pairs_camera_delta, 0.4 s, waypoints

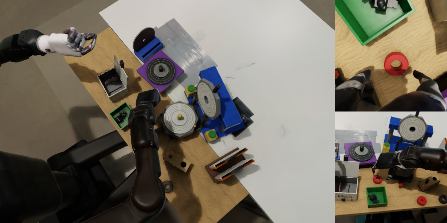R -84 -22 911, -8 25 96, -10 -96 25, 59, tips -19 72 184, -19 144 191, -27 87 128, -44 92 126, -64 97 121. L -226 -239 718, 81 -57 15, 56 68 -47, 0, tips -2 112 160, -3 141 166, 13 111 115, 30 104 112, 46 110 111. Camera 917, -1 -27 -96

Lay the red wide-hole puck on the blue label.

R: position x=-4 y=-6 z=+12 rotation rx=-0.9 ry=+4.5 rz=-1.6 grip=+7 thumb thumb_x=+0 thumb_y=+0 thumb_z=+0 index index_x=+0 index_y=-1 index_z=+0 | L: position x=+0 y=+0 z=+1 rotation rx=+0.0 ry=+0.0 rz=-0.1 thumb thumb_x=+0 thumb_y=+0 thumb_z=+0 index index_x=+0 index_y=+0 index_z=+0
